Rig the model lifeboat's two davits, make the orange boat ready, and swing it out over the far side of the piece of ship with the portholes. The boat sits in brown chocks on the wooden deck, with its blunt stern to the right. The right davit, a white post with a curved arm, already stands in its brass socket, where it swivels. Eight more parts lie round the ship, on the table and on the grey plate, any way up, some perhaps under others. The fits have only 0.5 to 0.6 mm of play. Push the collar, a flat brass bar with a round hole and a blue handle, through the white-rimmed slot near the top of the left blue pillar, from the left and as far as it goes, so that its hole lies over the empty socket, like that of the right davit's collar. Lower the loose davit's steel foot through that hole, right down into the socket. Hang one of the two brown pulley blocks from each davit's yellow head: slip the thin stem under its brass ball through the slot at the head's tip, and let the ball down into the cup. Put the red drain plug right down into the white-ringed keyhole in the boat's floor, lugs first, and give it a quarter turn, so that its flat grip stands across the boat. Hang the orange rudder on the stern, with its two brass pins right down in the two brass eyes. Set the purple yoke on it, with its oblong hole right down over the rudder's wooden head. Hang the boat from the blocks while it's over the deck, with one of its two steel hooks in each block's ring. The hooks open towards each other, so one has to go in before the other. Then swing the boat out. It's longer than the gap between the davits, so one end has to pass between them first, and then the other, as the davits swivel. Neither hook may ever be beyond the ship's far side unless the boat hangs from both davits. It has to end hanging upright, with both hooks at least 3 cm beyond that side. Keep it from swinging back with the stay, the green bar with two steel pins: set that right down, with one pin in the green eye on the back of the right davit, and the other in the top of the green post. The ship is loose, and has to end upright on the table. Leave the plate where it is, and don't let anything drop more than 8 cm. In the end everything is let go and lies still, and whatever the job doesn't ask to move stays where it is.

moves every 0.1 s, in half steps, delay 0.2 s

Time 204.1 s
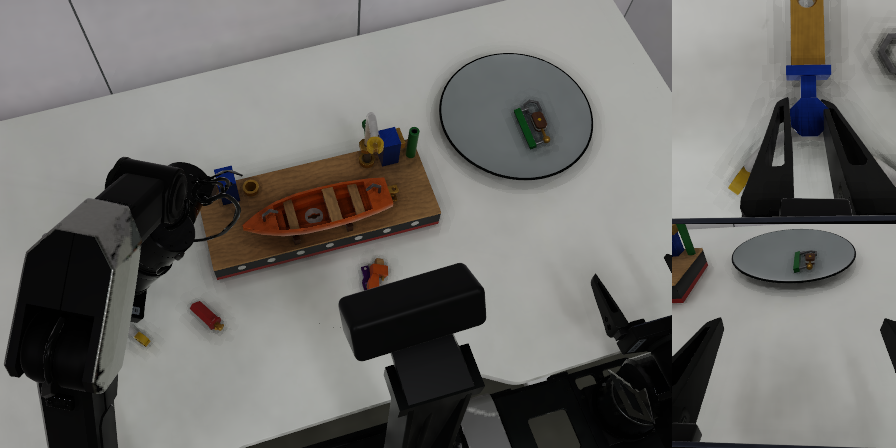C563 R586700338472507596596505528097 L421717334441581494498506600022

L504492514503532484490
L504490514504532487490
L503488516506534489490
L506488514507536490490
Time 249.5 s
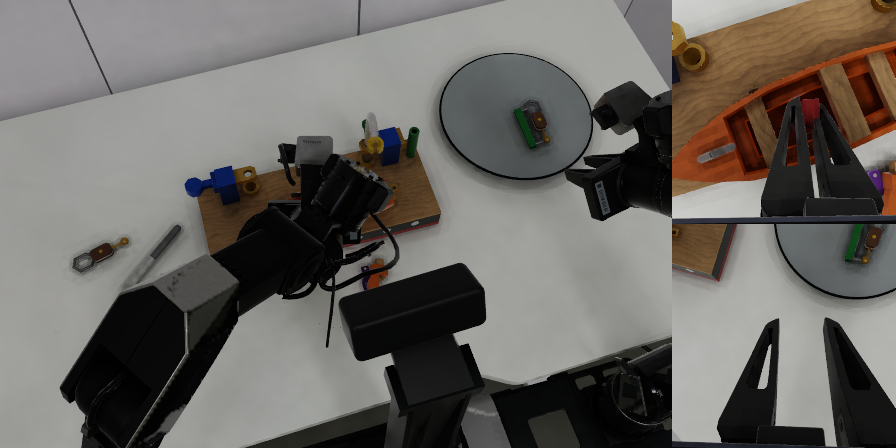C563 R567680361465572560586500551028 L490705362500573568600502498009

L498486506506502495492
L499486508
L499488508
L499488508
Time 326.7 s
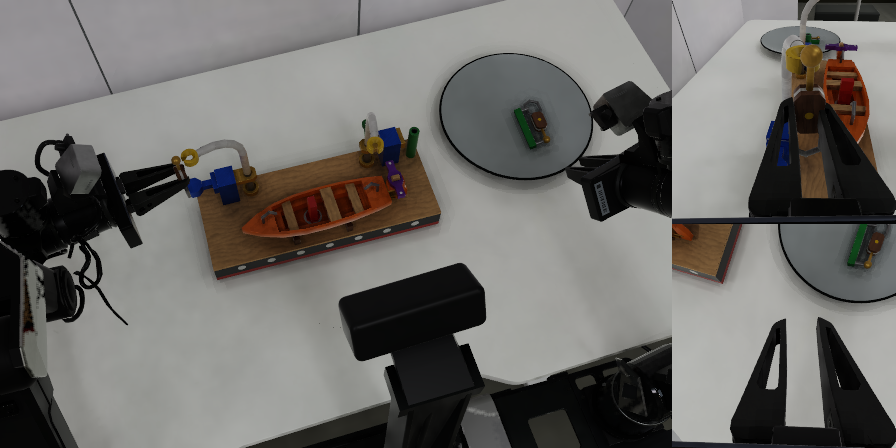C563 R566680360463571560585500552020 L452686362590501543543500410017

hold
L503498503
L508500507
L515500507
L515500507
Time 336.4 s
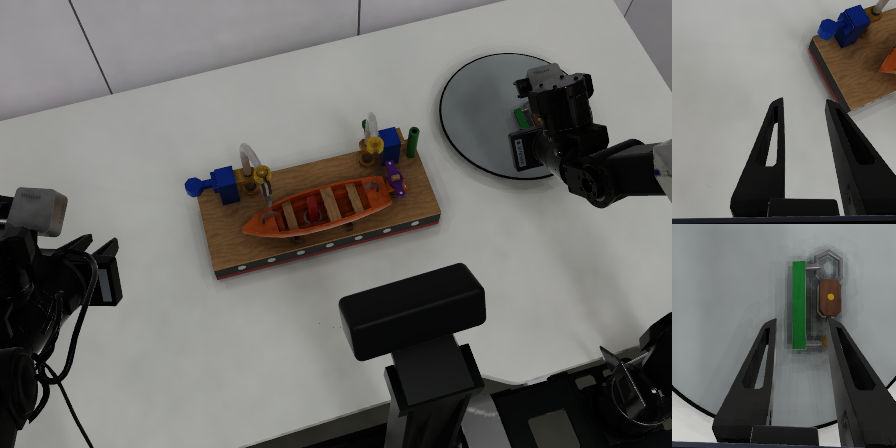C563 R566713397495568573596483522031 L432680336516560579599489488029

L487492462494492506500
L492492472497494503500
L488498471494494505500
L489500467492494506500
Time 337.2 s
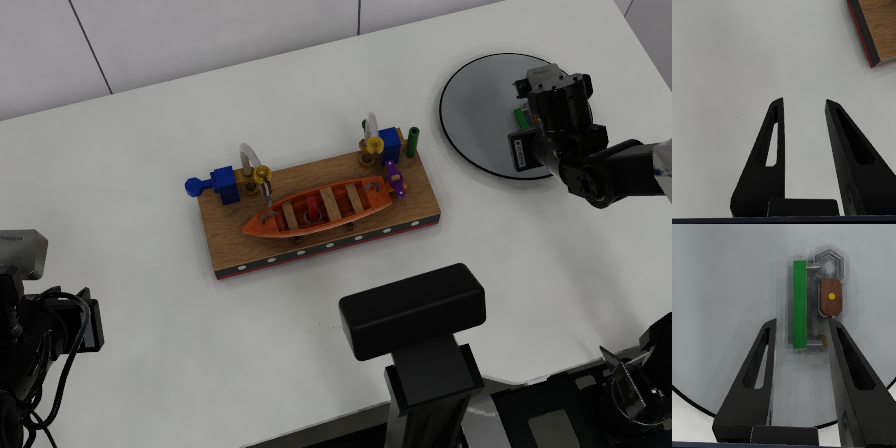C563 R566713397496568573596483522031 L427680322501569572600497501029

L494500486
L497498482497498501500
L497500482497496503500
L497498489
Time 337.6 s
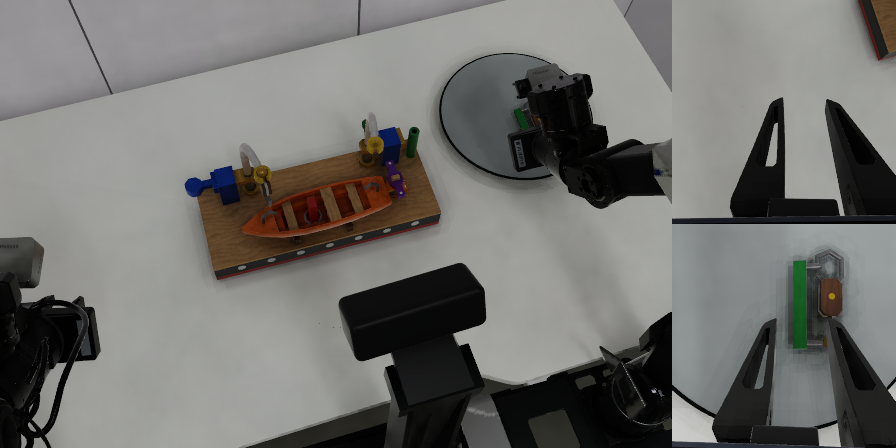C563 R566713397496568573596483522031 L426680319498570571600499503029

L502498494
hold
hold
hold
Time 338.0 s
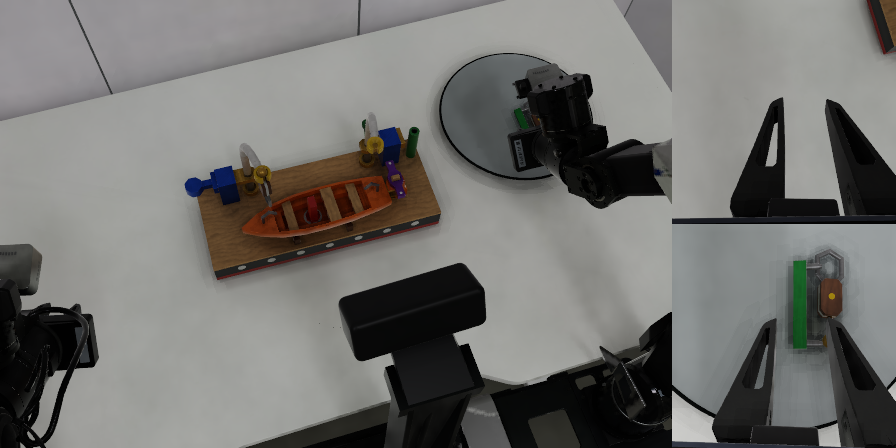C563 R566713397496568573596483522031 L425680318496571570600500505029

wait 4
R499516508498500493492
R499528516495502488492
R498528514495500488495
R497520516498500493494
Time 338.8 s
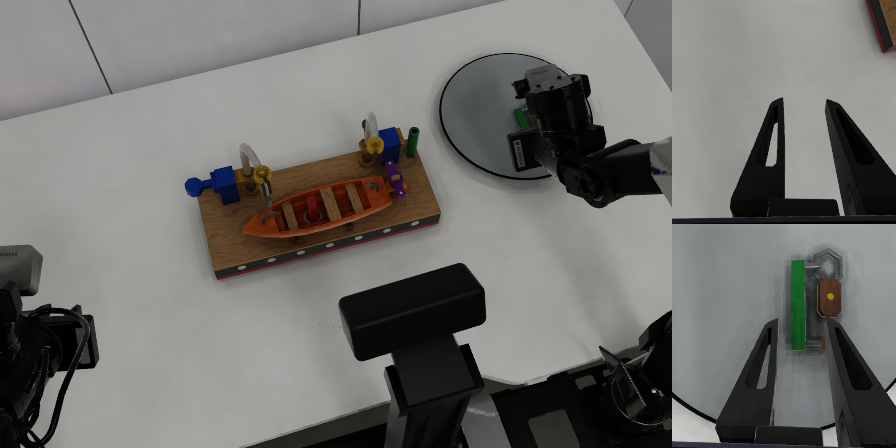C563 R567715397498569573596480521027 L425680318497571570600500505029

R498516514499500496495
R497514516499500496500
R498512512
R500508515
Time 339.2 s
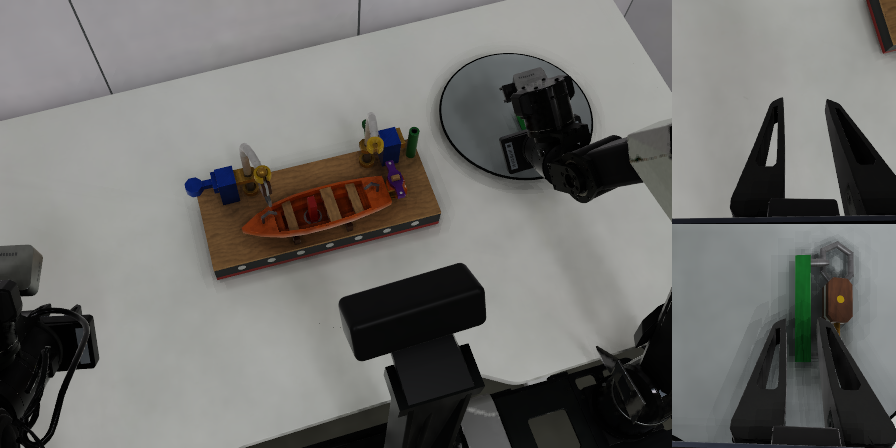C563 R566720399502570571595476522020 L425680318497571570600500505029

R501508515
R501508515
R504510514
R504508508
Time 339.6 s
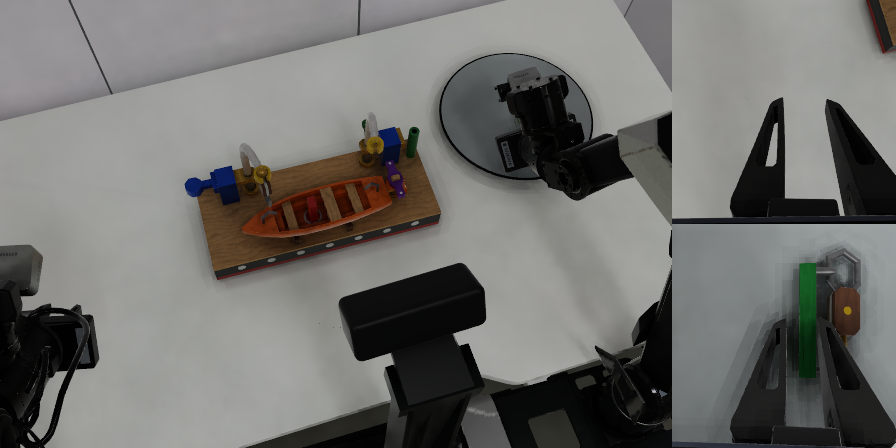C563 R566721401502570572594475522020 L425680318497571570600500505029

R503508503
R502506501499500497480
R502506501499500497480
R502504501498500499491
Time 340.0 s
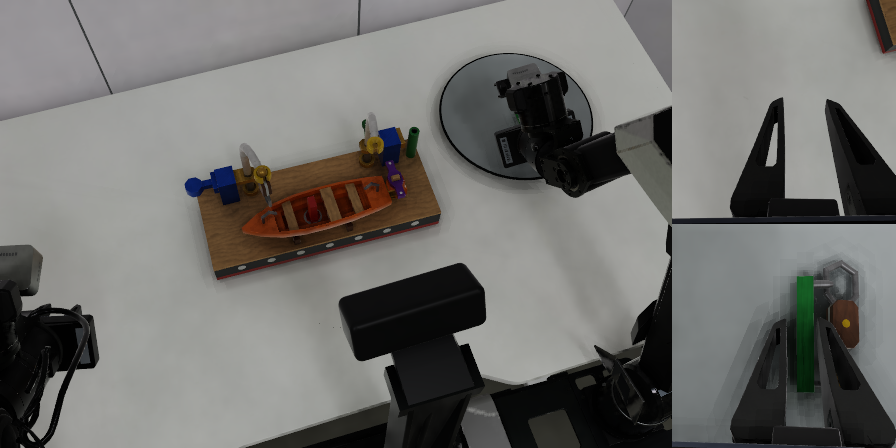C563 R566721403502569572594475521015 L425680318497571570600500505029

R504504499498500499492
R503504499498500499492
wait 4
R503482499
R503462499
R485452483501496503492
R463446470505488506492
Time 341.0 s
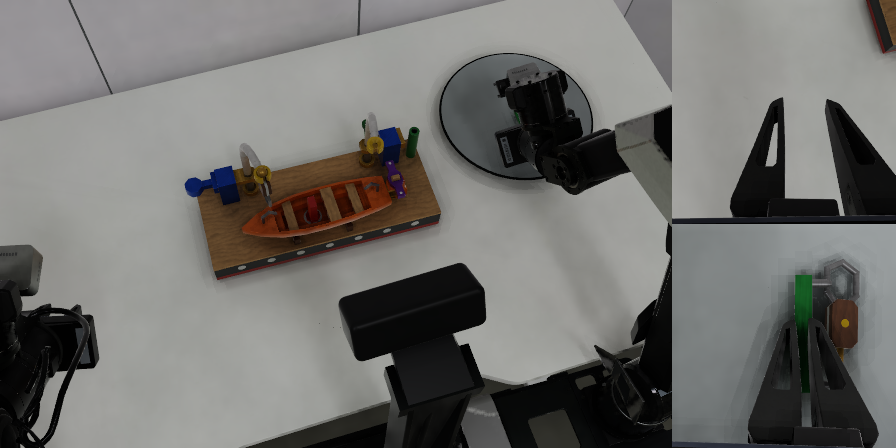C563 R567721403503571570594474522009 L425680318497571570600500505029

R448460452504482508492
R444472445505480510492
R451484443504482508492
R455490437502480507492
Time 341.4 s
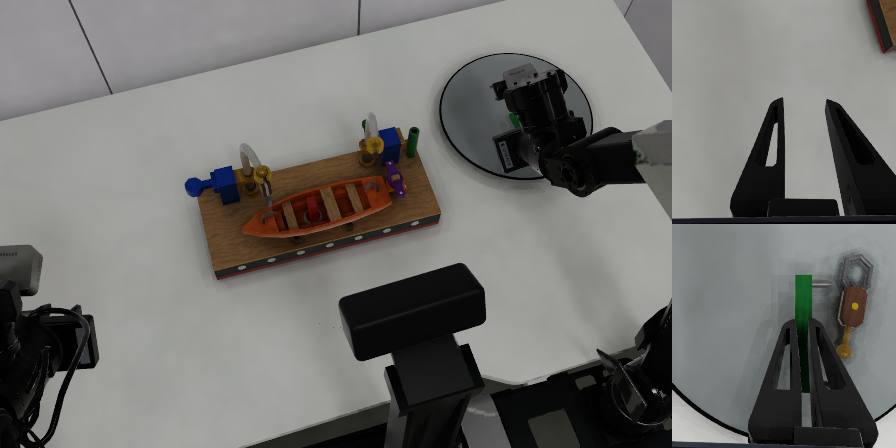C563 R562715396497572569593476528009 L425680318497571570600500505029

R455488436501480509492
R459488439501480509492
R462490435501480509492
R464494430501480509492
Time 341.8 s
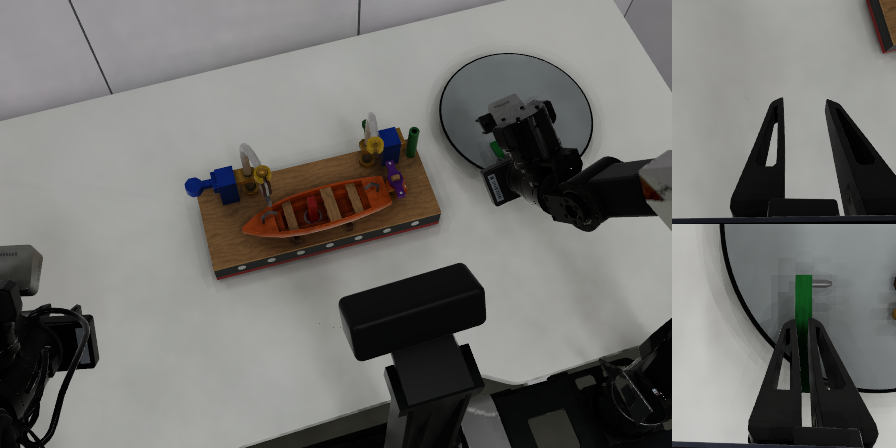C563 R555715384487573567590480539009 L425680318497571570600500505029

R467494433501480509492
R467494431501478509492
R468496429501476511492
R467496431501476511492
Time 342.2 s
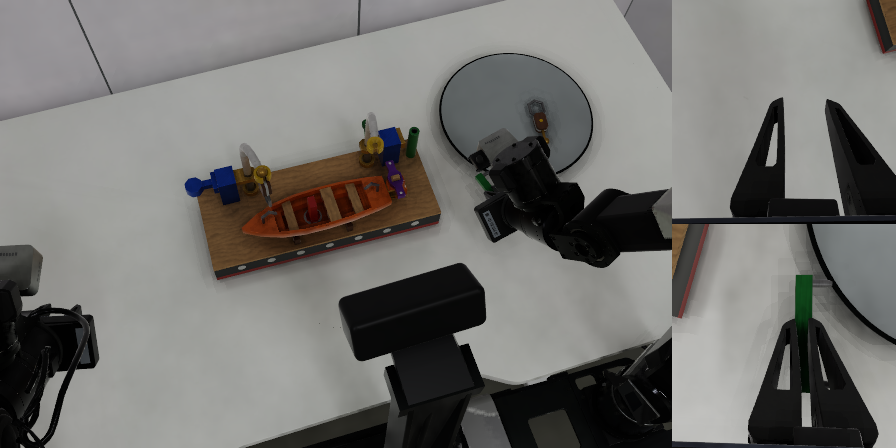C563 R549716371477574564585483550009 L425680318497571570600500505029

R455496442501474511492
R439494447498472512492
R444494457498476512492
R440494458498474512492
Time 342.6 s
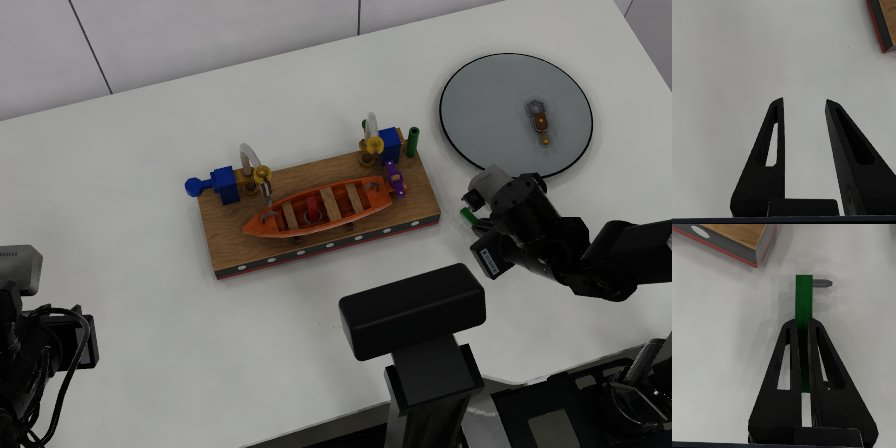C563 R543717359464574558577488563009 L425680318497571570600500505029

R434496458500472513492
R439496462501476511492
R440496456499476510492
R441494454497474510492
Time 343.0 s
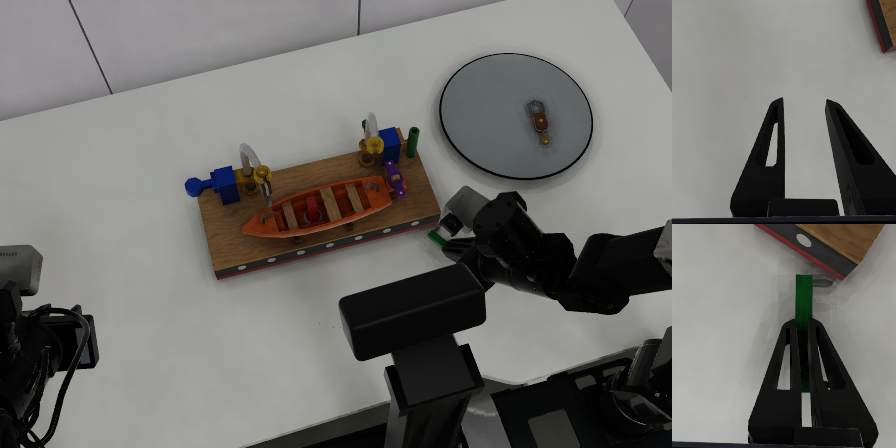C563 R533718351451572549566494574009 L425680318497571570600500505029

R444494457499476510492
R462490475501486509492
R467492477499488508492
R470494476499488508492
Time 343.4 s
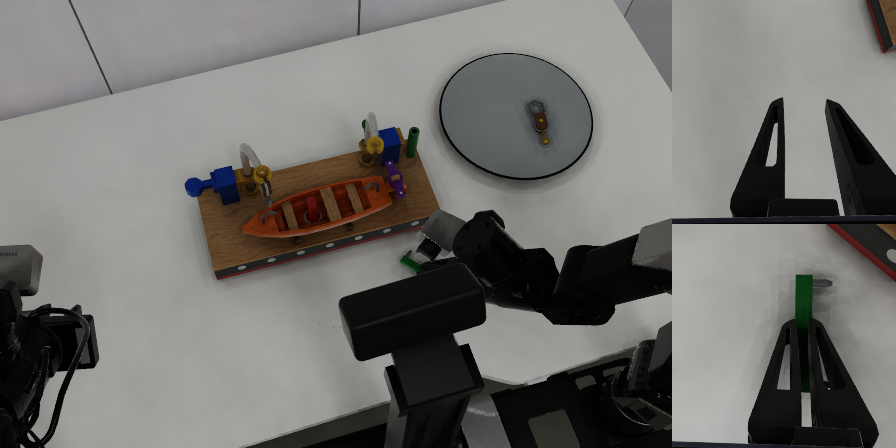C563 R524719344443572540556498583009 L425680318497571570600500505029

R470494476501486509492
R473494479499488508492
R481494486500492506492
R488500492501496504492
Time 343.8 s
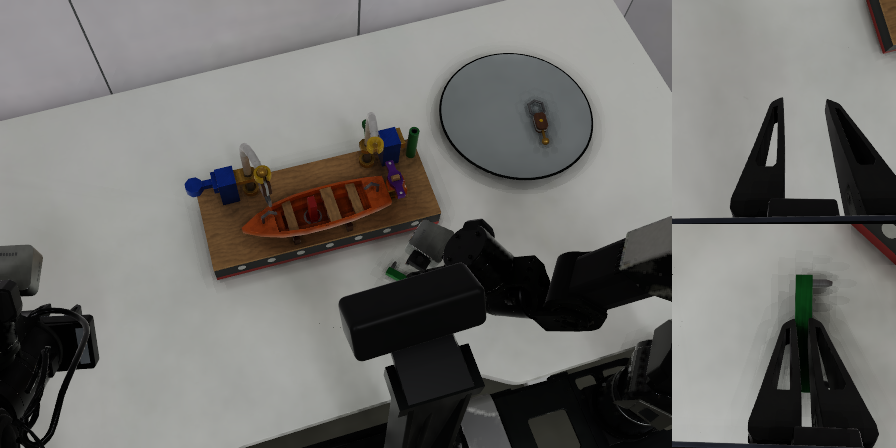C563 R520719340439571535550500587009 L425680318497571570600500505029

R491502495
R493508496
R493508496
R493506496
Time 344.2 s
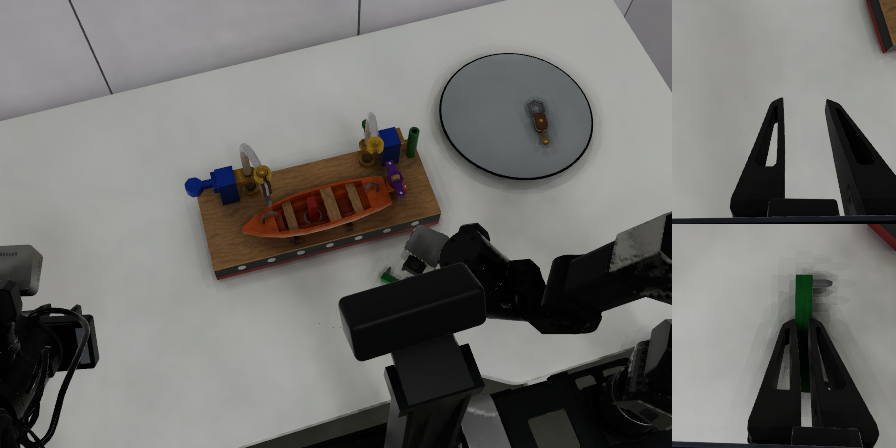C563 R519721339438571534548501588009 L425680318497571570600500505029

R495500496
R493494496
R495492496
R495492496
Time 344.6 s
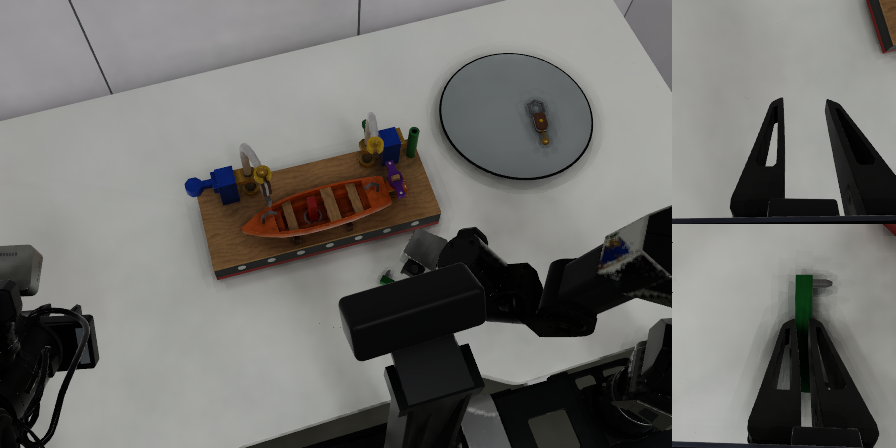C563 R519723339438571534548501588009 L425680318497571570600500505029

R495492496
R495492496
R495494496
R496496499
R498496499
hold
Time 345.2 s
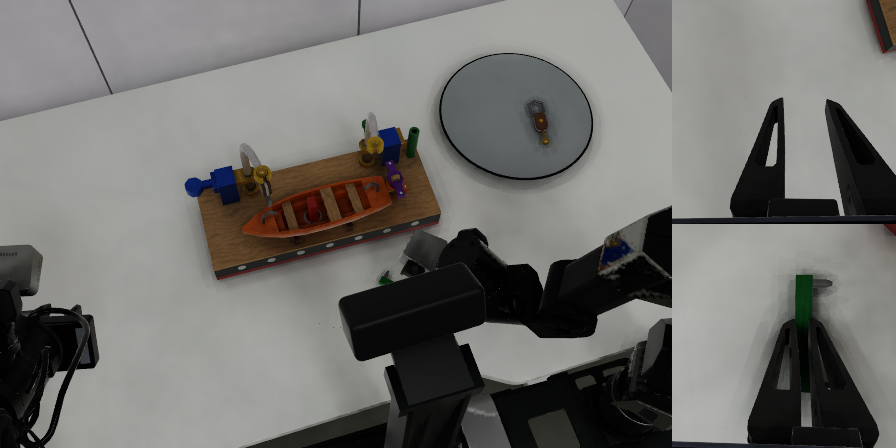C563 R518723339437570533548501588009 L425680318497571570600500505029

hold
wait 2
R498504499
R498508499
R500512500
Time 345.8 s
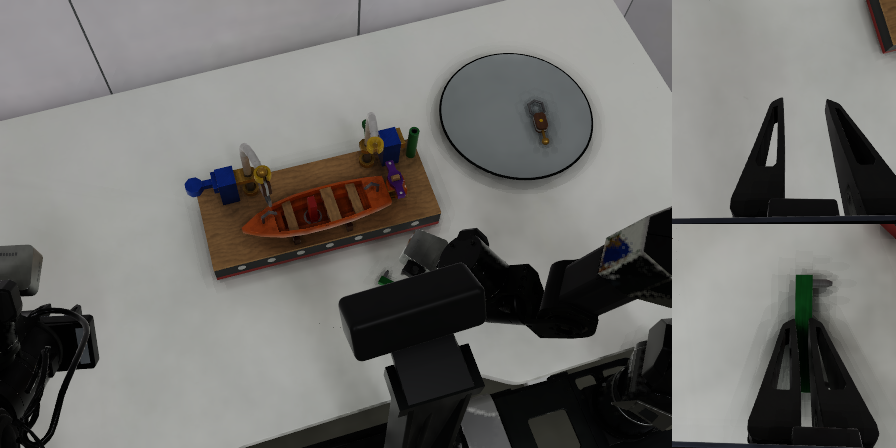C563 R518722339436569533547501588009 L425680318497571570600500505029

R502516501
R502510501
R504510499
R504510499
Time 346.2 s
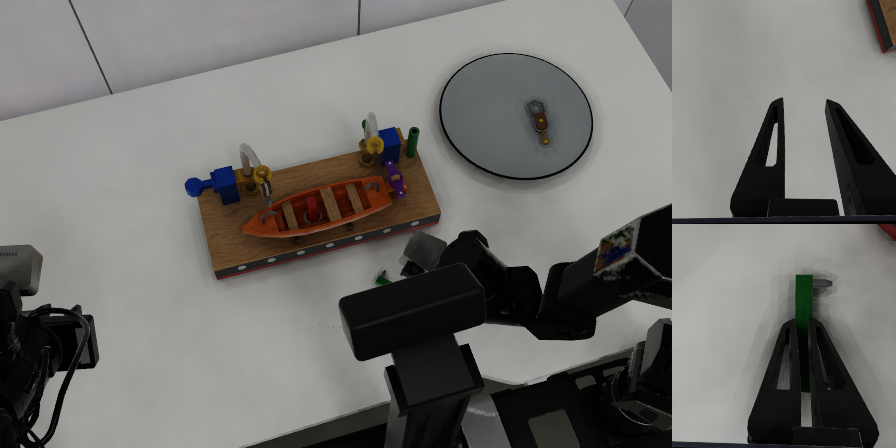C563 R517723339435568534547502588009 L425680318497571570600500505029

R504510499
R504510499
R504510499
R500500500500500500491
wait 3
R500500500500500500514
R500500500500500500513
R500500500500500500511
hold
